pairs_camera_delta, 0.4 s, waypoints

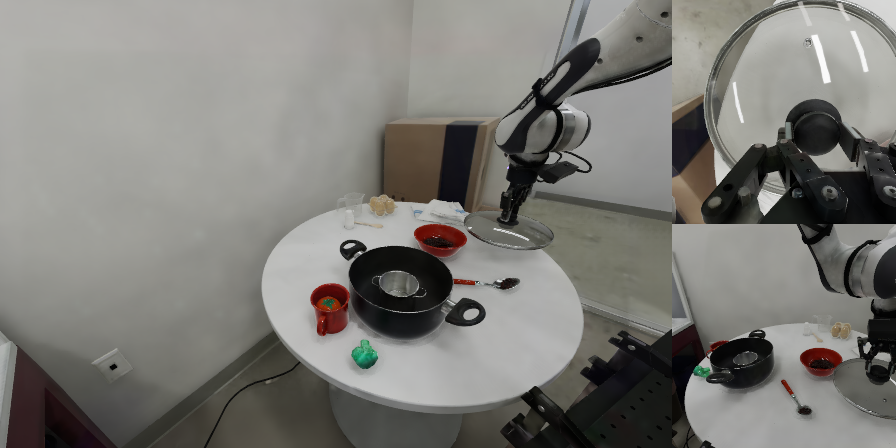R 549 -27 799, 5 88 46, -83 30 -47, 45. Camera 501, -7 -88 -47

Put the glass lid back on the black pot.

position x=-154 y=+3 z=-105 rotation rx=+0.3 ry=+5.5 rz=+2.3 grip=-41
